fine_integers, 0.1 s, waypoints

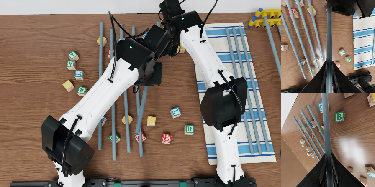R 485 -21 147, 18 41 -90, -34 -83 -44, 12. L 337 7 213, 20 -14 -97, -13 -98 11, 12. Camera 17 31 925, 35 0 -94, -1 -100 0
48493,-2050,14682,-26384,5273,-1357,1199,33674,692,21277,29923,-1820,3192,1180

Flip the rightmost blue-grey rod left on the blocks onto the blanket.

48476,-2038,14669,-26267,5499,-1268,2439,33471,494,21277,29835,-1846,3130,0
